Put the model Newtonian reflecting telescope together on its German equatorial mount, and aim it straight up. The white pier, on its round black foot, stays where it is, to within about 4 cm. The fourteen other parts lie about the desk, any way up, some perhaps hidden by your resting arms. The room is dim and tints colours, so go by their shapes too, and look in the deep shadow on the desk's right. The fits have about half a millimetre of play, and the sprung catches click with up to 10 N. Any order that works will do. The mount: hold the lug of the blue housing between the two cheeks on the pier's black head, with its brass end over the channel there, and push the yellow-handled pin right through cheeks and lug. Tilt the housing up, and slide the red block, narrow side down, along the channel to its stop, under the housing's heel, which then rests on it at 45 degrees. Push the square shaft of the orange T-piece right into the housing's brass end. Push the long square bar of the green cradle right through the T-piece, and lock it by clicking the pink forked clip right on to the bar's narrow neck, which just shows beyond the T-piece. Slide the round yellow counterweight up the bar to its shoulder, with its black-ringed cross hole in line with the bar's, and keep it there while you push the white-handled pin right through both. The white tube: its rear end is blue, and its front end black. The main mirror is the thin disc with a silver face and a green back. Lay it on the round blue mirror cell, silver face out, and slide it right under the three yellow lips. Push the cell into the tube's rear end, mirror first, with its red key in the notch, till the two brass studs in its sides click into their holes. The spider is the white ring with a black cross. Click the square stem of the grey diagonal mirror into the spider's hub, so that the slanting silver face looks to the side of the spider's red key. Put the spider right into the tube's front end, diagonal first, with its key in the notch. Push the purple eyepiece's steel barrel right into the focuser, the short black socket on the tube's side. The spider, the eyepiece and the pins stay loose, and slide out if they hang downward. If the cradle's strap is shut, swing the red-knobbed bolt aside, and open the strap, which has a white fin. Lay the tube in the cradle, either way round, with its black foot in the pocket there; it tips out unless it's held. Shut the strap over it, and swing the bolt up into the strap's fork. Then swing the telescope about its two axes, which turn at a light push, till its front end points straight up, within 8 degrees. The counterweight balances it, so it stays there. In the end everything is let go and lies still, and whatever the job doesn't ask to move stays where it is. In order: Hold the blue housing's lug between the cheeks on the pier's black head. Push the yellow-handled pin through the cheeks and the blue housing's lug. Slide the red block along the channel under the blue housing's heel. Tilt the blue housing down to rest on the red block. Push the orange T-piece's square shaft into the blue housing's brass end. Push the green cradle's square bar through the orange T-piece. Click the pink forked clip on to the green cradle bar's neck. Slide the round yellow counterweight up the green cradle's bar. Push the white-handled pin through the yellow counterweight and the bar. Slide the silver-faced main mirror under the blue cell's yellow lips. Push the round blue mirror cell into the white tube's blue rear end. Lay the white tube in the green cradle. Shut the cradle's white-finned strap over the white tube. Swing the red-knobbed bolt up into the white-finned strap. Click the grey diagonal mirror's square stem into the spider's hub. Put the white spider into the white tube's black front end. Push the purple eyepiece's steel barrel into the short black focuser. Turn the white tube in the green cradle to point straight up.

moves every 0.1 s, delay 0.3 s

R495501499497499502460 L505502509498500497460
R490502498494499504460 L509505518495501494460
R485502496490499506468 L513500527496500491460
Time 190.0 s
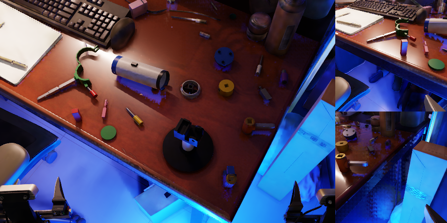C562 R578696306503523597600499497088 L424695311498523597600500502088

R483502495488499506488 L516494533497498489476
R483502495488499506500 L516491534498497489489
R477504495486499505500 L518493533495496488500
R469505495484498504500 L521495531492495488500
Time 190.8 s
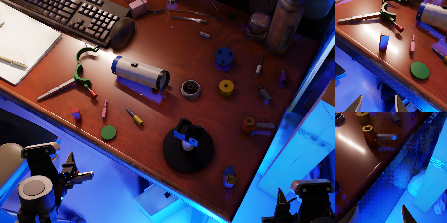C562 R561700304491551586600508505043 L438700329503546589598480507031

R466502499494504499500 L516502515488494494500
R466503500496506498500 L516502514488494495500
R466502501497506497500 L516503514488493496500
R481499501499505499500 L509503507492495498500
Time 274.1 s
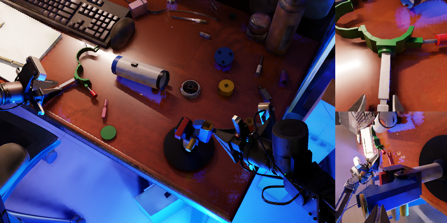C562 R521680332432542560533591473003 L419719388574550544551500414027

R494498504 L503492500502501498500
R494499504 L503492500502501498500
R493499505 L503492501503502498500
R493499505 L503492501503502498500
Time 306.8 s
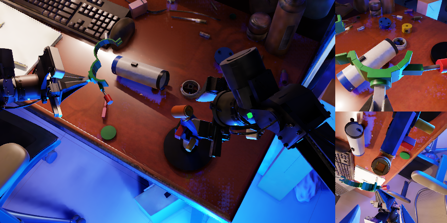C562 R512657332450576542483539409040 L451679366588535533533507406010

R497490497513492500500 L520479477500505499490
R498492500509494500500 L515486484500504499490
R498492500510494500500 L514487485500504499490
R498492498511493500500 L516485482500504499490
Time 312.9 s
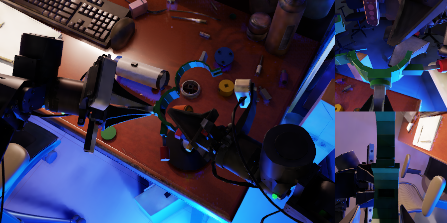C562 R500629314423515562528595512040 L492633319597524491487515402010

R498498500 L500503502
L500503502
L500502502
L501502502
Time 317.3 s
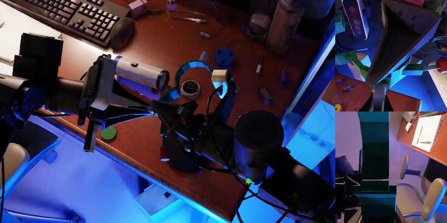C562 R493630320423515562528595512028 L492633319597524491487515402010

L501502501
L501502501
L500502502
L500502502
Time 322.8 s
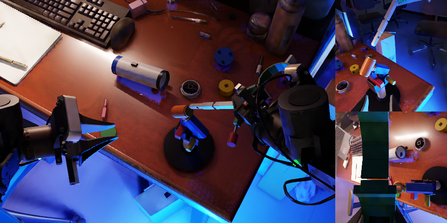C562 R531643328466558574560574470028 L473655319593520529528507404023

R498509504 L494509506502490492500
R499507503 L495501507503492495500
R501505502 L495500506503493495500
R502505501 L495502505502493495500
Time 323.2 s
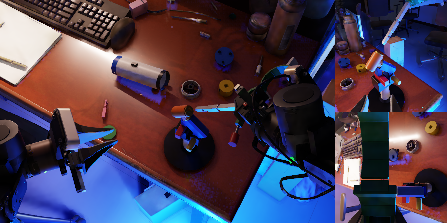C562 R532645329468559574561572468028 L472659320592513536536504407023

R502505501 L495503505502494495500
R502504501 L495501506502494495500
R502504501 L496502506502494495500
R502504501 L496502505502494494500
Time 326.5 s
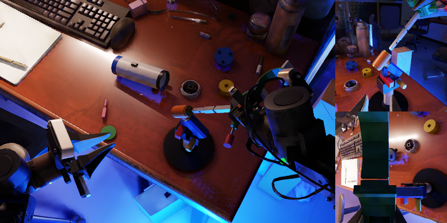C562 R530649329469560574561572467028 L470664321589501545545498411023

R498503502 L498496504502497500500
R497505502 L498496504502497500500
R497505502 L498497504502497500500
R497505502 L498497504502497499500
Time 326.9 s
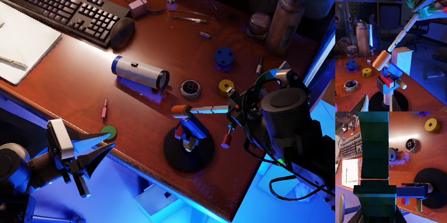C562 R529649330469559574561572468028 L470664321589501545545499411023

R497505502 L498496504502497499500
R496505502 L498496504502497500500
R496505502 L498497504502497500500
R498504502 L498497504501497500500
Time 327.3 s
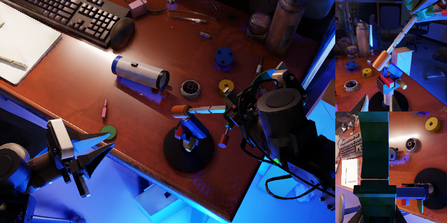C562 R528651330469559574561572468028 L470664321589501545545499411023

R500503501 L498497504502497500500
L498497504502497500500
L498496504502497500500
L498496504502497499500
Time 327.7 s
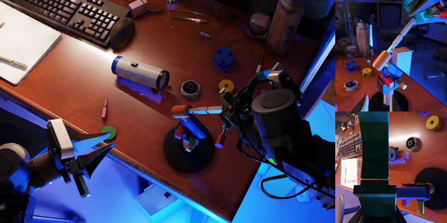C562 R527652331469559574561572468028 L470664321589501545545498411023

L498497504502497500500
L498497504502497500500
L498497504502497500500
L498497504502497500500
L498497504502497499500
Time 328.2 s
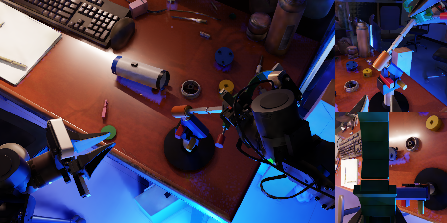C562 R527652331469560574561572467028 L470664321589501545545498411023

L498497504502497499500
L498497503502497500500
L498497503501497500500
L498497503
L498497504501497500500
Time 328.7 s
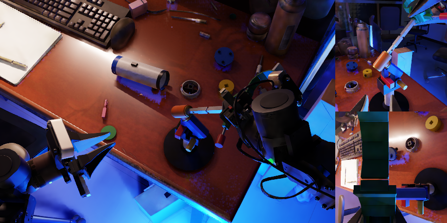C562 R527652331469560574561572467028 L470664321589501545545499411023

L498497504502497500500
L498497504502497500500
R498502502500499501490 L498496504502497500500
R495505503 L498496504502497500500
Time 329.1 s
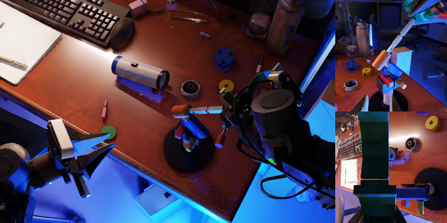C562 R527652331469560574561572467028 L470664320589501545545498411023

R494506504499498501490 L498496504502497499500
R494506505 L498496504503497499500
R494506504499498502490 L498496504503497500500
R494506504 L498497504502497500500
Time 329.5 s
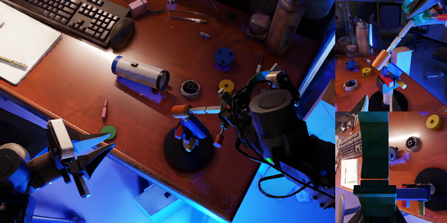C562 R526654332469560574560573467028 L470664320589501545545498411023

R495503502 L498498504501497500500
R497502502 L498497504501497500500
R497502501 L498497504501497500500
R496503502 L498496504502497500500
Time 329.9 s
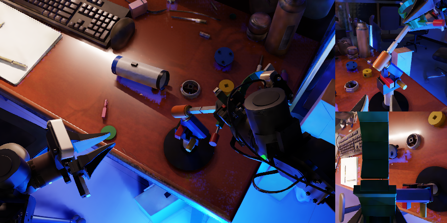C562 R524656334467560573560573467028 L470664321589501545545499411023

R496502502 L498496504502497500500
R497502501 L498496504502497499500
R497503501 L498496504502497499500
R496504501 L498496504503497500500
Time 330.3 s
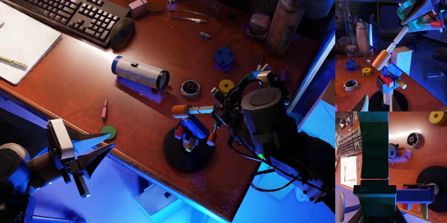C562 R523657334466560573560573467028 L470664321589502545545498411023

R496503502 L498497504502497500500
R498502501 L498498504502497500500
L498498504501497500500
L498497504501497500500
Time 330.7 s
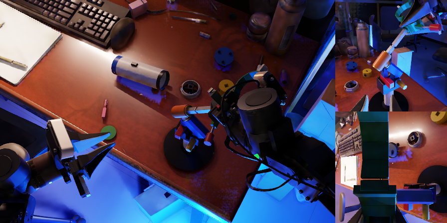C562 R522658335466560573560573467028 L470664321589501545545499411023

L498497504502497500500
L498496504502497500500
L498496504502497500500
L498496504502497500500
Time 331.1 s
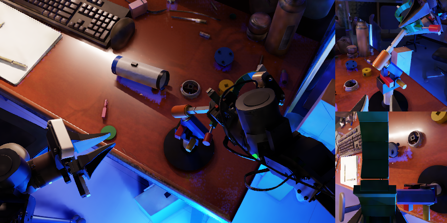C562 R522658335466560573560573467028 L470664321589501545545498411023

L498496504502497499500
L498496504503497499500
L499497503502498500500
L499499503
L499499503
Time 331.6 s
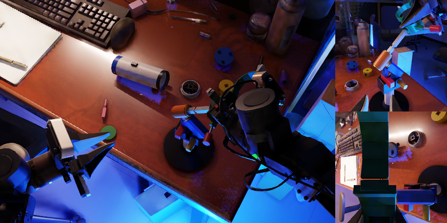C562 R522658335466560573560573467028 L470663321589501545545500411023

L499498503
L498498502
L498498502
L499498502
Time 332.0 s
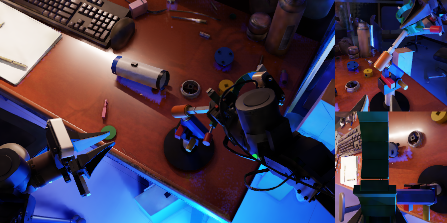C562 R522658335466560573560573467028 L470663321589501545545499411023

L499499503
L499499503
L499498503
L499498502
L499498502
R497502502 L498498503
R495506503 L498499503
R492508504 L499499503
R491509505499500500490 L499498503
R492509505 L499498503
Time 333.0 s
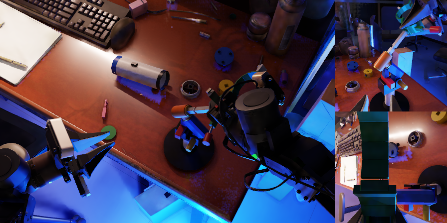C562 R521659335466560573560573468028 L470663321589501545545499411023

R492508504 L499498503
R492508504 L499499503
R492509505 L499499503
R492509505 L499498502
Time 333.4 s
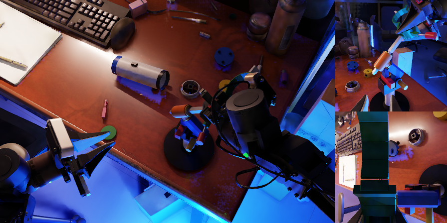C562 R518662337466560572560573467028 L470663321589501545545499411023

R492509504 L499498502
R492509504 L499498502
R489511504 L499498502
R489511505 L499498502
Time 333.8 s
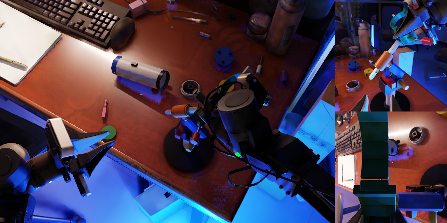C562 R516664338467560573560573467028 L470663321589501546546499411023

R491509504 L499498501
R494506502 L499498501
R495505502
R495506503
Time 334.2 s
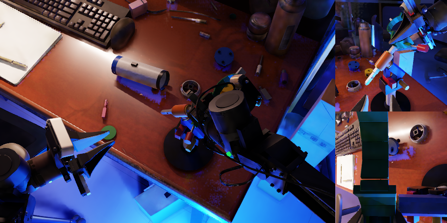C562 R513668340467560572560573467028 L470663322588501547547499412023

R494507503
R495505502
R495505502
R496505502
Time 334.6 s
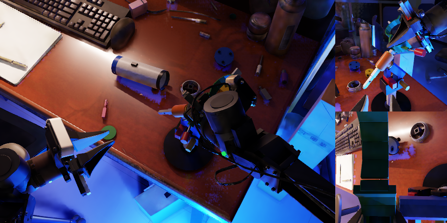C562 R511669341467560572560573467028 L470663322588501547547499412023

R496505502
R497503501
R497503500
R498503500
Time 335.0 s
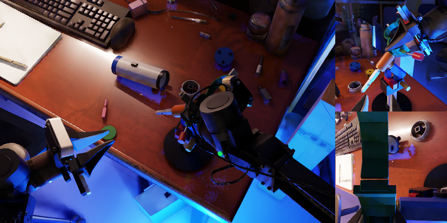C562 R510671341467560573560573467028 L470663322588501547547499412023

R498503500
R498503500
R498503500
R498503500
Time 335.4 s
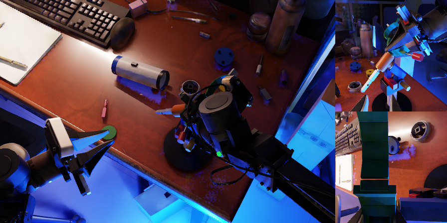C562 R510671342467560573560573467028 L470663322588501547547499412023

R498502500
R497502500
R498502500
R498502500
R498502500
R498502500
R498502500 L498506504497496500500
R498502500 L496511508494493499500
R498502500 L492520514489488500500
R498502500 L491526517485486500500
R498502500 L490530519483485501500
R498502500 L490531519483485502500
R498502500 L489531520483485503500
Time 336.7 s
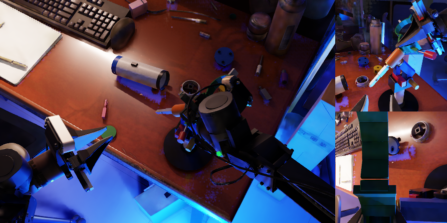C562 R510671342467560573560573467028 L468667326581505558558493419023

R498502500 L489529520484484504500
R498502500 L489529519484485505500
R498502500 L488529519484485506500
R498502499 L488530519485485507500
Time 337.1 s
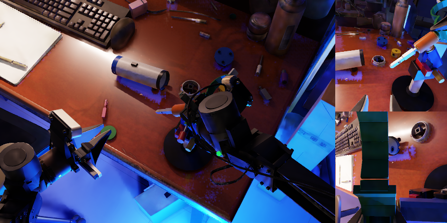C562 R510671342467560573560573467028 L464676333570519569571482432023

R498502499 L488531518485485508500
R498502499 L488531518485486509500
R498502499 L488530518485486510500
R498502499 L488531517486486511500
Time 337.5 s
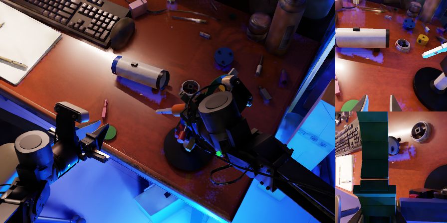C562 R510671342467560573560573467028 L460688342551540576586479454023

R498502499 L487531517487486512500
R498502499 L487531517488487512500
R498502499 L488527515489489512500
R498502499 L491521509491492509500
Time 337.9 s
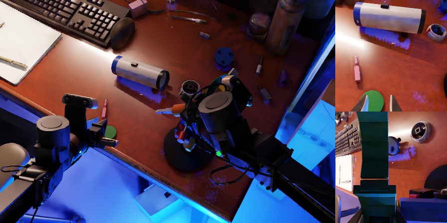C562 R510671342467560573560573467028 L457697349533556576594485470023

R498502500 L492517507493494507500
R498502499 L494516506494495506500
R498502499 L495515505495496505500
R498502499 L496512504496496505500
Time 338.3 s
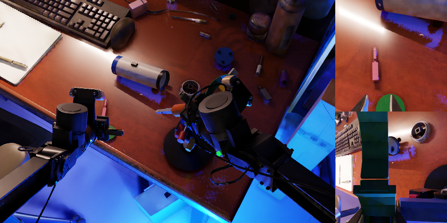C562 R510671342467560573560573467028 L453706355514568572599496484023

R498502499 L497508502497497503500
R498502499 L498507501
R498502499 L499508502
R498502499 L499508503
